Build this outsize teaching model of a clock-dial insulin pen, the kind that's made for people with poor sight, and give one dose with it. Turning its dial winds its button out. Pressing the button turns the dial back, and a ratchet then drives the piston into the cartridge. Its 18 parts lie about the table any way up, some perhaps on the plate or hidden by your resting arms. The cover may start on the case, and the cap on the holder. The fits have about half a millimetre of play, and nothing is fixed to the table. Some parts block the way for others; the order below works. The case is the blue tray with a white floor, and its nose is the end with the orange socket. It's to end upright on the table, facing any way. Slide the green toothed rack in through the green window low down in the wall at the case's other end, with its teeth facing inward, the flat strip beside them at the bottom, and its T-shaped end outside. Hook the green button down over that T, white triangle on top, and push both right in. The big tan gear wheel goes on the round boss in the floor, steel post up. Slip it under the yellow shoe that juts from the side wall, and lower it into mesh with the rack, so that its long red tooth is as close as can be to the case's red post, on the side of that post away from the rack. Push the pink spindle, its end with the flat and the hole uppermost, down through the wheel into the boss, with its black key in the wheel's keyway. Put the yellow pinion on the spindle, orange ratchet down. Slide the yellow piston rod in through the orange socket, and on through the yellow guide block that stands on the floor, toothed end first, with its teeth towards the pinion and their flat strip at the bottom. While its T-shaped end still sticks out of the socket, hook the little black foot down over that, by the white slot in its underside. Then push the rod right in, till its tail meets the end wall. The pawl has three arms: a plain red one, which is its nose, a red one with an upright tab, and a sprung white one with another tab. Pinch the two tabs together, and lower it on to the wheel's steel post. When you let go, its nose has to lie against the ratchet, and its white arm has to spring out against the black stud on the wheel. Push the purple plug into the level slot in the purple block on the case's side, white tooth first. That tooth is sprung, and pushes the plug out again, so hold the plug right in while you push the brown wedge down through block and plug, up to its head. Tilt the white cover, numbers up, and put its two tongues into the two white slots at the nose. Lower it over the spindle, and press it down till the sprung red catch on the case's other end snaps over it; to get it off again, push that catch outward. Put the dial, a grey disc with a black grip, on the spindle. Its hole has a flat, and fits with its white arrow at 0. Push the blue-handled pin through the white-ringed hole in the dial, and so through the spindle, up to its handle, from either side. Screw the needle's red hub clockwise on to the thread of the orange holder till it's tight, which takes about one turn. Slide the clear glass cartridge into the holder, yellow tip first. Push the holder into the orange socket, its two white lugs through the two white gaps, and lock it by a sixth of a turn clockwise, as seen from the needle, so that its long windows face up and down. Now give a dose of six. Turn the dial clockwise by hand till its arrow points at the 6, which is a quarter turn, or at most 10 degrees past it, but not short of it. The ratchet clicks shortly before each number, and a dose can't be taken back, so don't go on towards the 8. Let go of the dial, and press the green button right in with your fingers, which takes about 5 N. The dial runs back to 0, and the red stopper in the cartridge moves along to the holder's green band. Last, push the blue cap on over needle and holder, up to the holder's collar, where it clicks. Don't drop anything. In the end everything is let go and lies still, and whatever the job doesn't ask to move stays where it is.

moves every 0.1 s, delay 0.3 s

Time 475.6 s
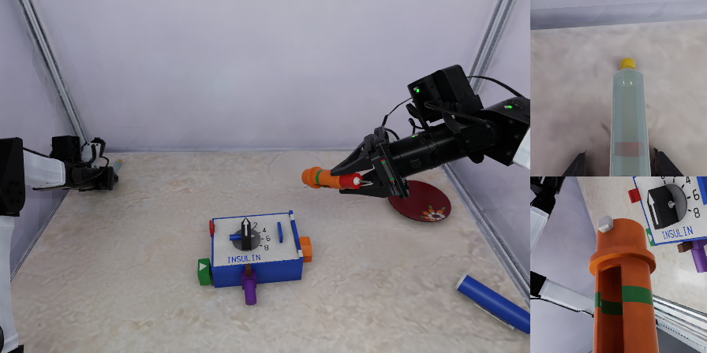C540 R529592358416553514548583473032 L384663446506565576600499493046

L506502501
L506502500
L506502500500502501495
L505502500500502501495
L504502500500502501492
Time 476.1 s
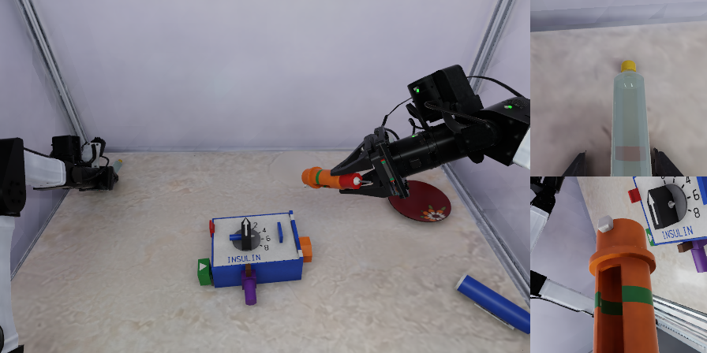C540 R529592358416553514548583473032 L384663446506565576600499493046

L502502499500501501492
L501501499500500501492
L500502499500500500492
L500501499500500500492
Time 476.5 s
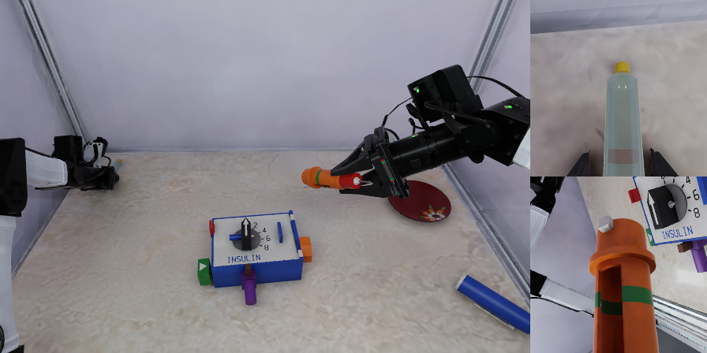C540 R529592358416553514548583473032 L385663446506564576600500492039

L499502499500500500492
L499501499500500500492
L499502499500500500492
L499501499499499500492
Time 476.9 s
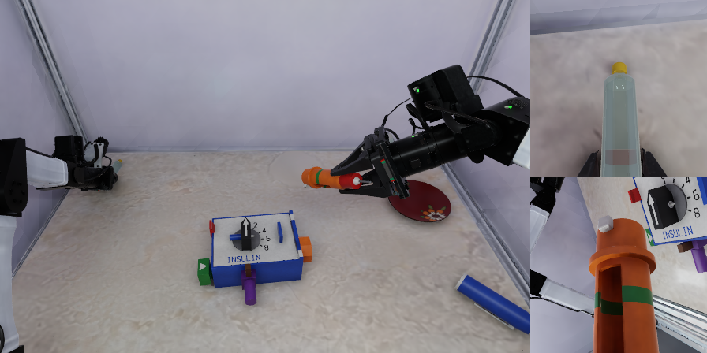C540 R529592358416553514548583473032 L385663446507564576600500491028

L499501499499499500495
L499501499500500500506
hold
L499502499
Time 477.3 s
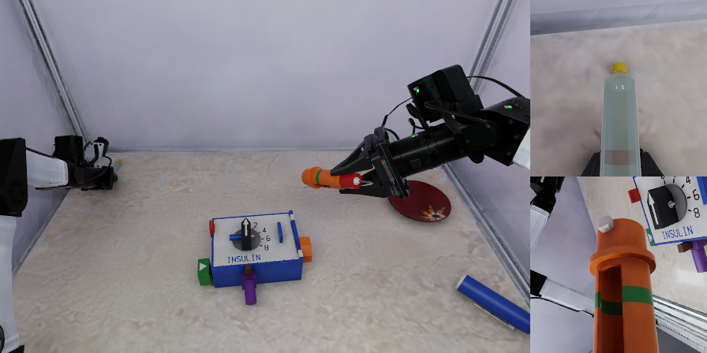C540 R529592358416553514548583473032 L385663446507564576600500491026

hold
hold
hold
hold
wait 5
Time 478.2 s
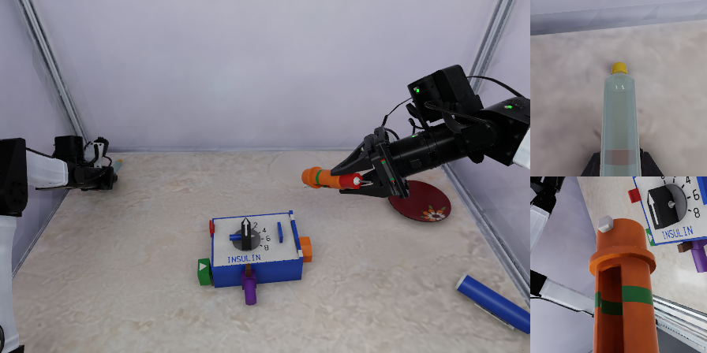C540 R529592358416553514548583473032 L385663446506564577600501491026

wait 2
R499504499505498501490 L501486499
R498508497510495501490 L501471498
R497510496513493502490 L501462498
R497514496515492501490 L510459487496503499500
R496515498516491502490 L519455478496506499500
R495514498517491502490 L527453471496508499500
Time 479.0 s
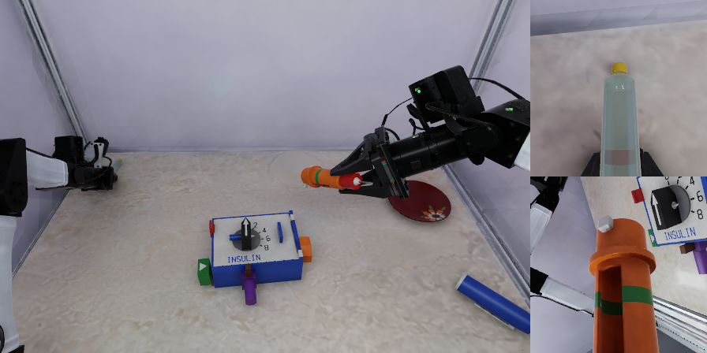C540 R529593358416552515548585477032 L385663446507564576600501491026

R496511499514492502490 L524455478499508499500
R495509498515492502490 L528454480500509499500
R496509498516491503490 L529455479500510499500
R495512495517490503490 L531458471498510499500
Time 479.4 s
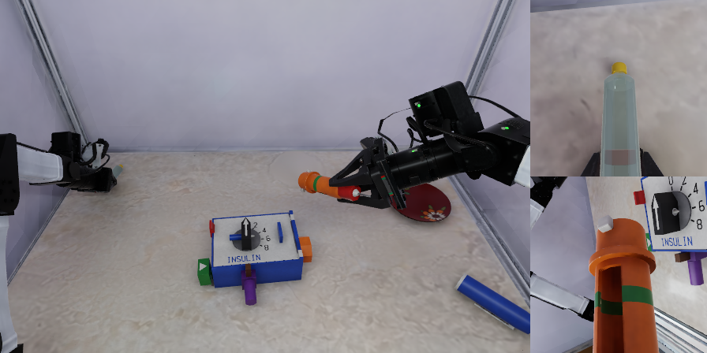C540 R528596357415550515549587490032 L389661438511572569599497488026

R496510496513491502490 L526459478500509500500
R495509496514491503490 L527456479501509499500
R495508496515491503490 L528458477501510499500
R495513495516490503490 L531460469499510498500
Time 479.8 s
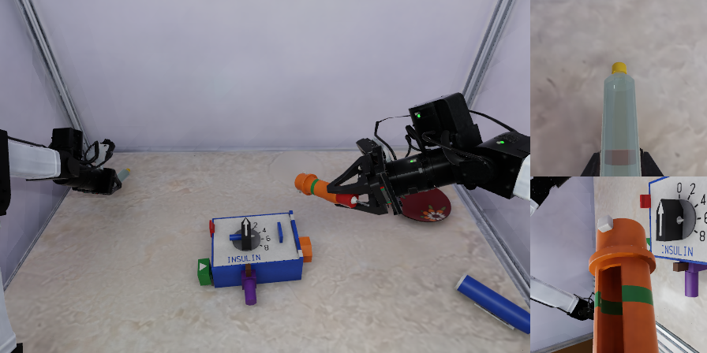C540 R527599356413547516548588503032 L396657430517576563598495480026

R496511495513491502490 L526462476500509499500
R496509495514491503490 L527461476500509499500
R496509495516491503490 L528462475499510498500
R496513494517490503490 L531463467497511498500
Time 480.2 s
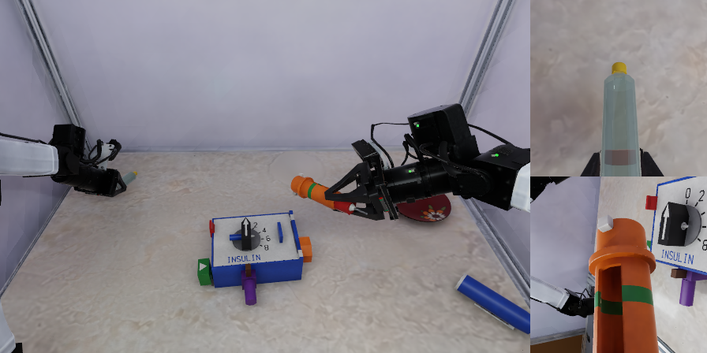C540 R527601355411544516546587516032 L403652422523578558596492472026

R496510494514491502490 L526465473499509498500
R496509495514491503490 L527465472499509498500
R495509495515491503490 L528466470498509498500
R496513494517490503490 L531467464496510498500
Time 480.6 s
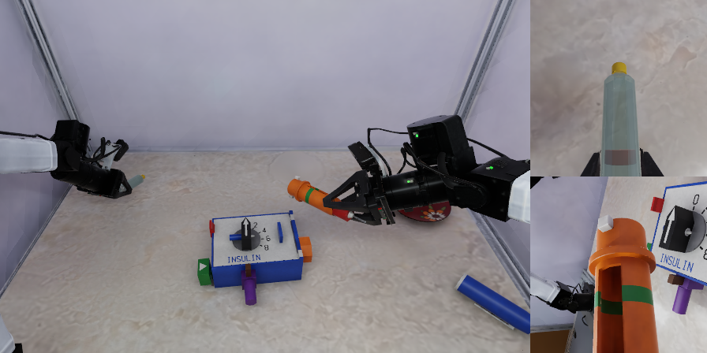C540 R526604355410541515543585529032 L411648414529581552593489465026

R497512494513491502490 L526469471498509498500
R496511495514491502490 L527468470498509497500
R496511495515491503490 L527469468497509497500
R496516494516490502490 L531469462496510497500
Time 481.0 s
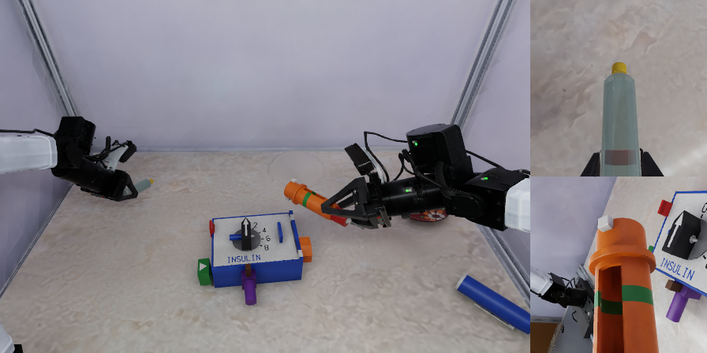C540 R525606354408537514540582542032 L418643406534583545590486458026

R497516494513491502490 L526471469497509497500
R496515494513491502490 L526470467497509497500
R495516495514491502490 L525471466497509497500
R495521494515490501490 L530470461496510497500
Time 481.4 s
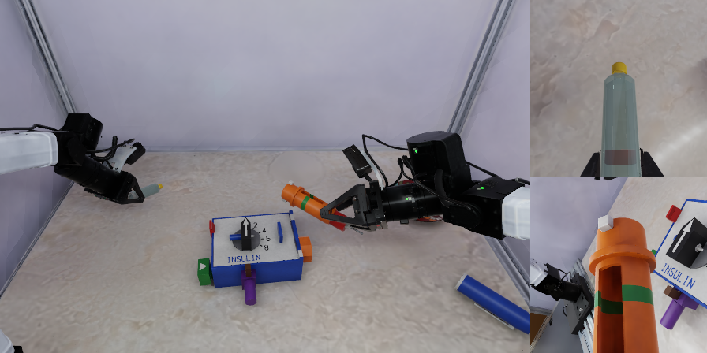C540 R524607353407534513535577554032 L425639398538585537586482452026

R496520495511492500490 L526470468498509497500
R496519495512491501490 L526471466497509497500
R496519494513491501490 L525472465495509497500
R496521493515490501490 L529471460494510497500
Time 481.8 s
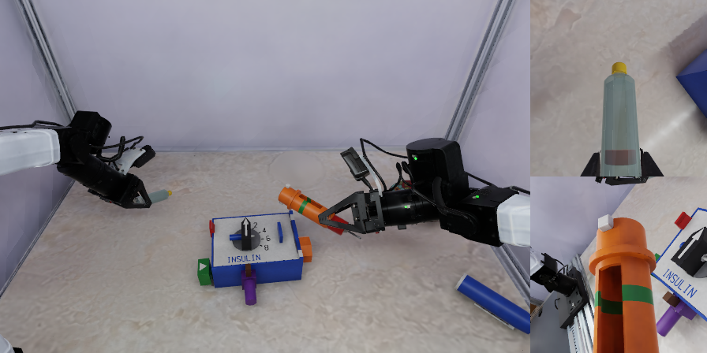C540 R523609352405530511530570565032 L433636389542586529581478446026

R497520494511492501490 L524470468497508496500
R497519494512491501490 L524466469498508496500
R497519494513491501490 L525463469498508495500
R497521492515490501490 L530463464497509495500
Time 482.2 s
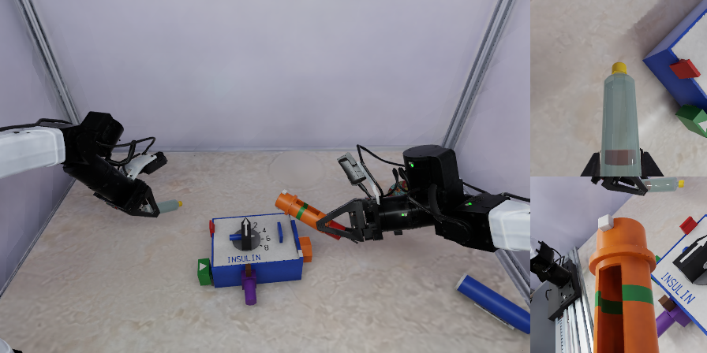C540 R522611351404528508525562575032 L440634380545588518576473441026

R498521493511492501490 L526464471498507495500
R498520492512491501490 L525462471498506495500
R498520492513491501490 L524461470497506495500
R497521492514490501490 L529461465496507495500
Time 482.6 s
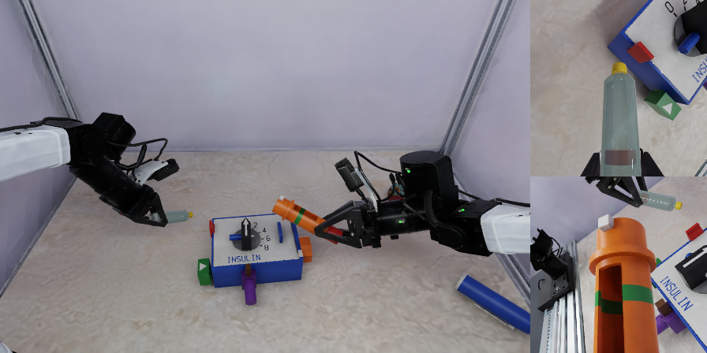C540 R521614351404526506519552583032 L447631371547588509570469436026

R498520492511492501490 L525463470497506494500
R498520492511491501490 L524464469496505494500
R499520491512491501490 L523463468496505494500
R498522490514490501490 L528461463495506494500
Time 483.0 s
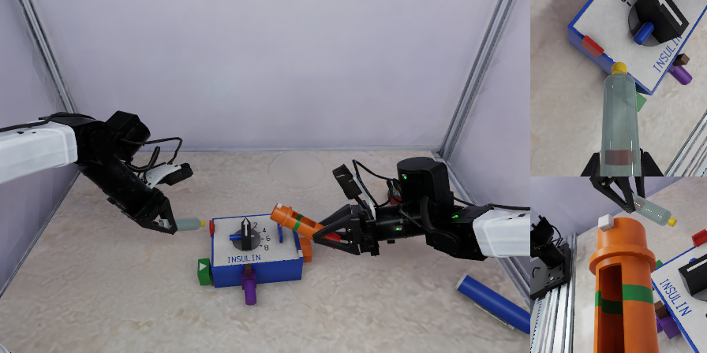C540 R520616350403524503513542590032 L454627362548588500564465431026

R499521491511492501490 L524463469497505494500
R499521490511491501490 L523463468496505494500
R499520491512491501490 L522463467495505495500
R499521490514490501490 L526462463494506495500
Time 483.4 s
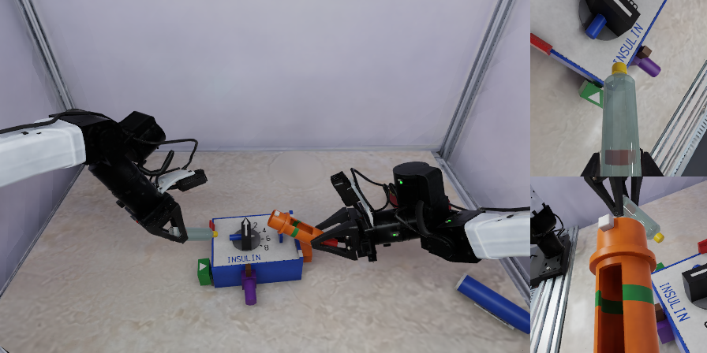C540 R520618349403523499507531595032 L461624354549587491557460428026

R500521490511492500490 L523465467495505494500
R500521489510492500490 L521470471494504495500
R500520490510492500490 L518474476494502496500
R500520490509492501490 L519474478495502496500
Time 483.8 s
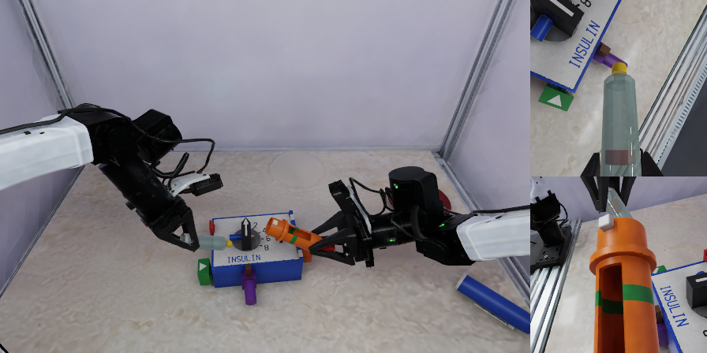C540 R519621348402522496500520598032 L469619345550585483551456426026

R501521490508492500490 L519477479495503496500
R501519490506493500490 L515480482495502497500
R502517490505494500490 L511482486496501497500
R501518490505494500490 L511483490497500497500
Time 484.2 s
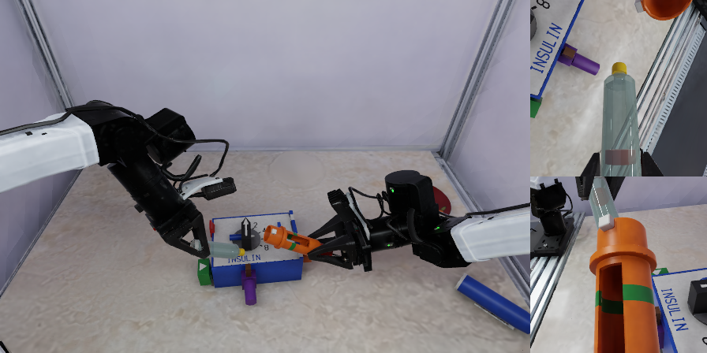C540 R518623348403521493495509599032 L474615339550584478546452425026

R501519490506494500490 L511484493497499497500
R501521490506493499490 L512485495498499497500
R501522490506493499490 L513486496498499497500
R501521490507493500490 L513486497499499496500
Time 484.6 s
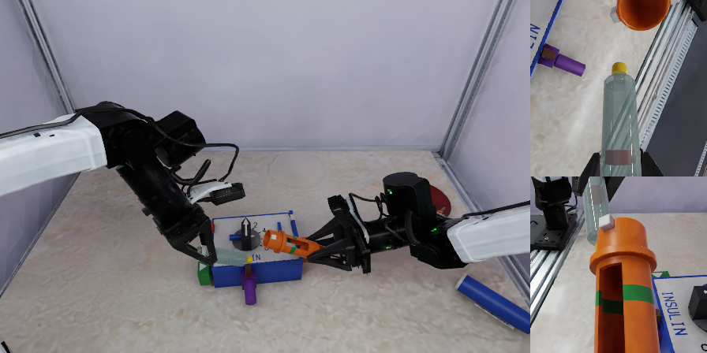C540 R517624347403521491491501600032 L477615336549583474544450425026

R502519490505494500490 L512484498500499496500
R502516491503495500490 L510483499500499495500
R503514491501496499490 L509482499501499495500
R503514492499497499490 L508481500501499495500
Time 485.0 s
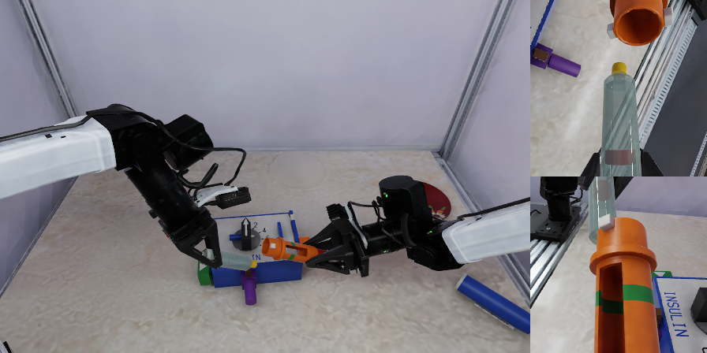C540 R517626346403521489487493599032 L479616335548583472545449426026

R503515492498497498490 L507481499501499495500
R503515492497497498490 L507481499501499495500
R503514492497497498490 L505484498500499496500
R503510494497498499490 L503489498
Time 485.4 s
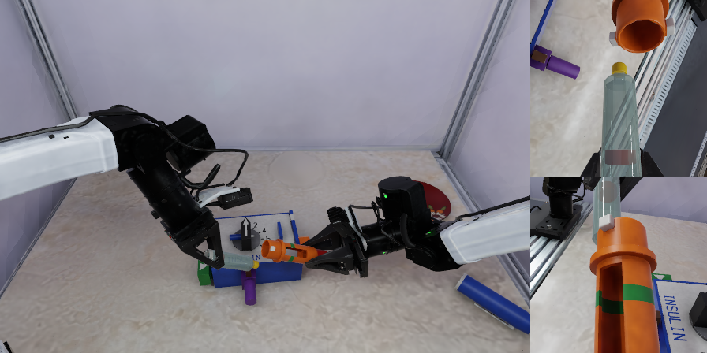C540 R517626346403521488486489598032 L480616335549583472545449427026

R502504496 L500493498
R500501499 L499496498
L498497498
R500499501 L498498498
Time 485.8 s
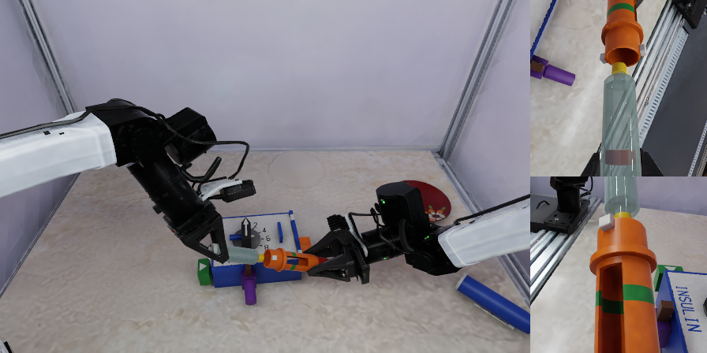C540 R517630344404522485483492598032 L482613335552581473544448427026

R500498501 L498498499
R500498501 L498498499
R500498501 L498498499
R500498501 L499498499
hold
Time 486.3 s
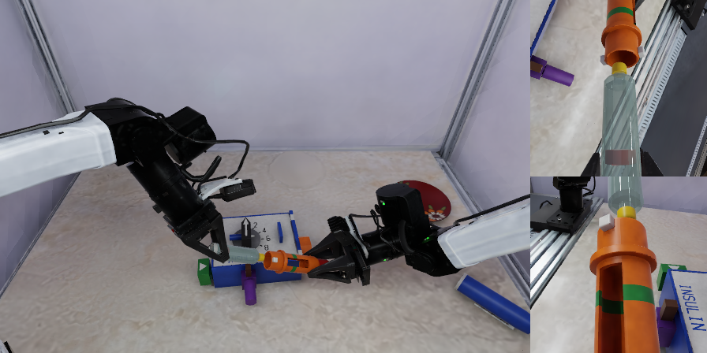C540 R518630344404522485483492598032 L482613335552581473544447427026

hold
hold
hold
L502503501
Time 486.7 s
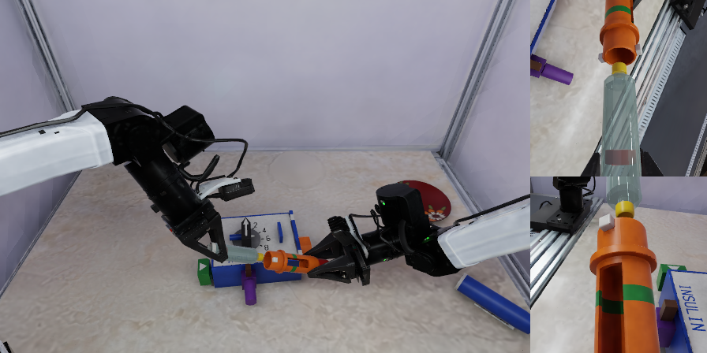C540 R518630344404522485483492598032 L481612335552581473544447427026

L505504501
L507506501
L509508502
L511509504
L512511506
L512512507
L511513508
L512514509
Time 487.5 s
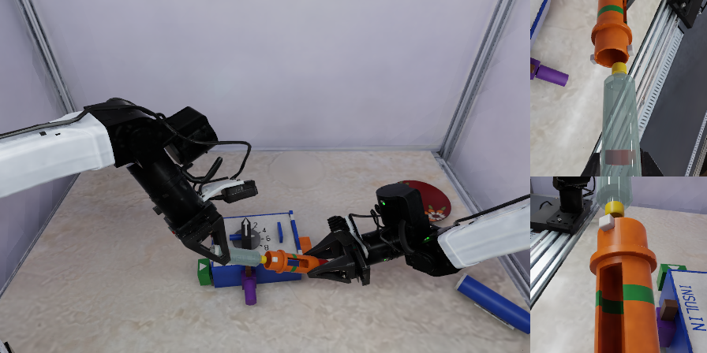C540 R518630344404522485483492598032 L483612333552581472543447427026

L513515509
L512513509
L514513509
L514512510
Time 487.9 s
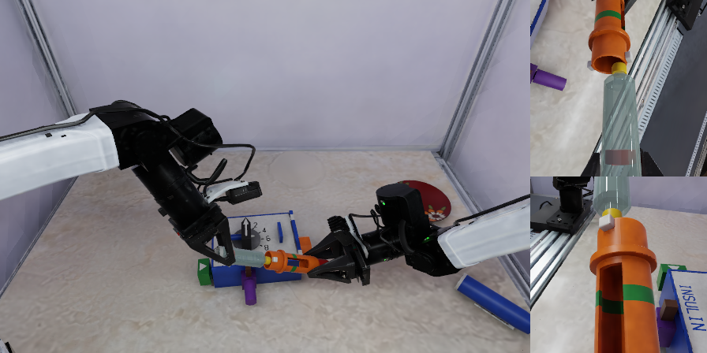C540 R518630344404521485483492598032 L484613334552581472543447427026

L514512510
L512512509
L510511508
L508510508
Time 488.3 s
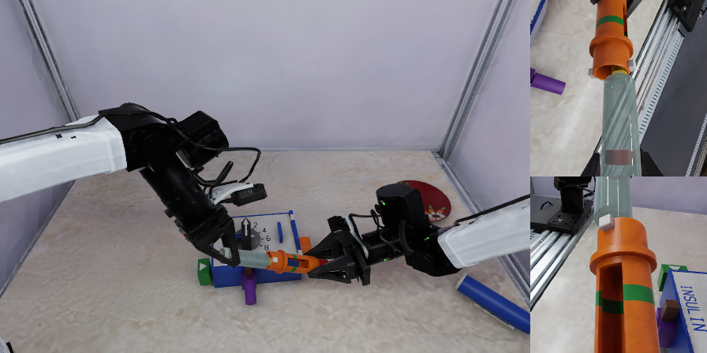C540 R518630344404521484482493598032 L487614334552581472543447427026

L507510508
L507510508
L507510508
L507510508
R499498501 L507509507
R498497501 L506506506
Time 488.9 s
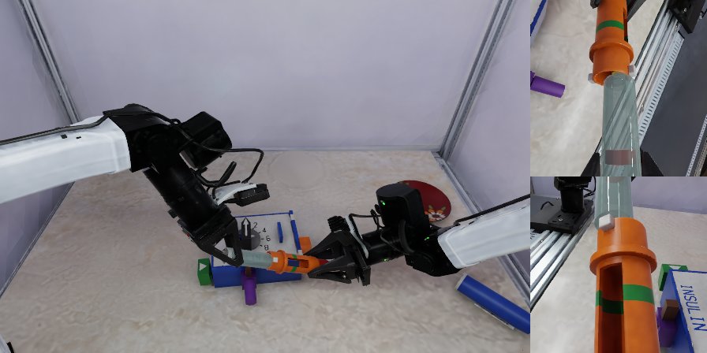C540 R518630344404522484482493598032 L487614334552581472543447428026

R497495501503499502490 L505504505
R497493500504499502490 L505503504
R497493500504499502490 L505503504
R497493500504499502490 L505503504
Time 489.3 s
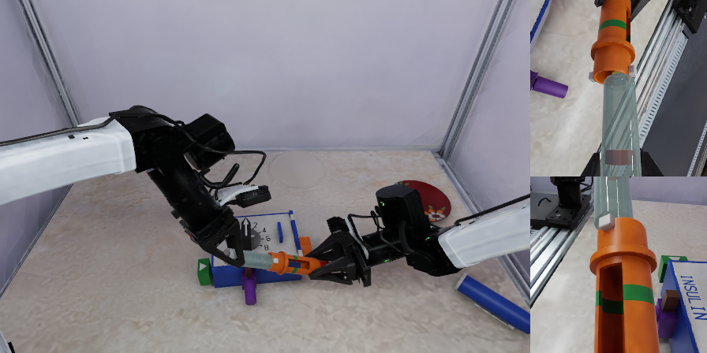C540 R518632344404523485484496599032 L488616335551581472545447428026

R497493500503499502490 L505503504
R497493500503499502490 L505503504
R497493500502499502490 L505502504
R497493500503499502490 L505502504
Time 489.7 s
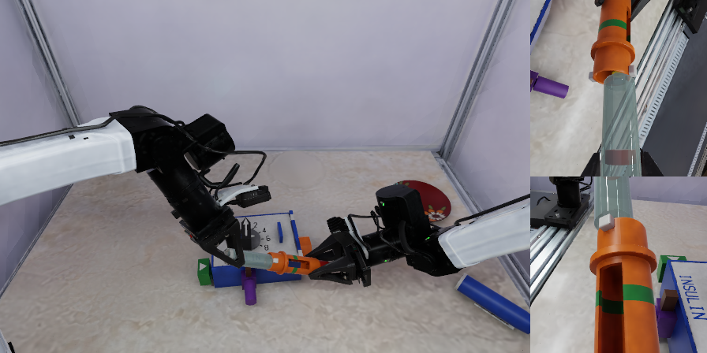C540 R518632344404524486484495599032 L488616335551582472545447428026

R497493500502499502490 L505502504
R497493500502499502490 L505502504
R497493500502499502490 L505502504
R497493500502499502490 L501500503
R497493500502499502490 L496498503
R497493500502499502490 L496498502
R497493500502499502490 L493497502
R498494499502498502490 L490496500
R498494498502498502490 L488495499
R498495498 L488495499
R499497497 L488498499
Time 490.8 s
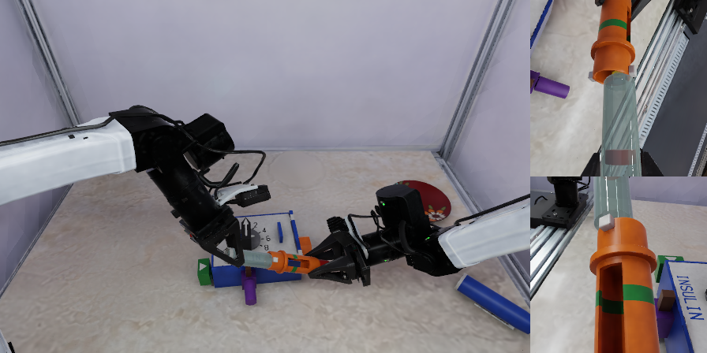C540 R518632345404524487485494599032 L488616336551581472545447428026

R499499497 L488501499500502499500
R500500497 L488504500
R500501497 L488505500499502499500
R500502497 L488507500
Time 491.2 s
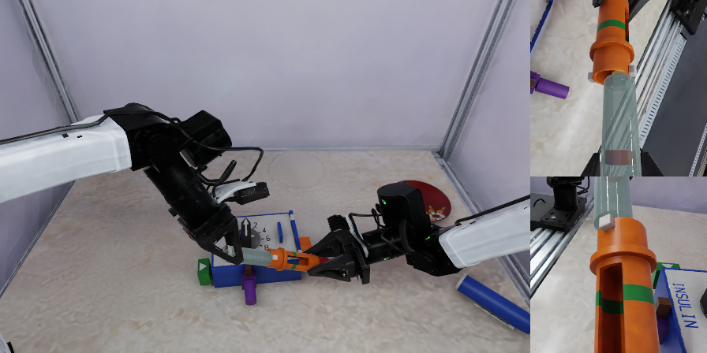C540 R518630345403522487485491598032 L487614335552581473544447427026

R501502497 L488507501499501500500
R501502498 L489507501
R501502498 L490506501
R501503498 L490505500
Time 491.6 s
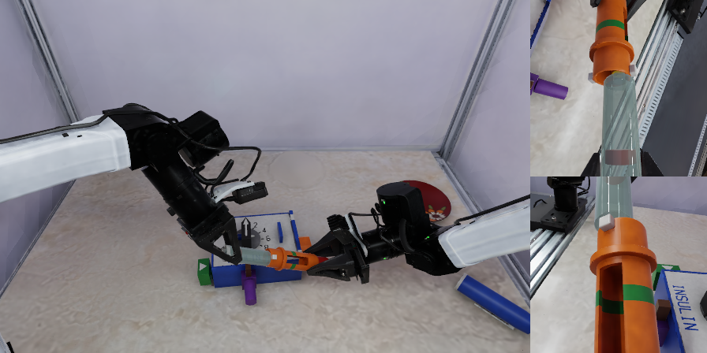C540 R517630345403522487484491598032 L487615336553580471541446427026

R501503498 L491505501
R501503499 L491505501
R501503501 L491503500
R502503502 L491503500
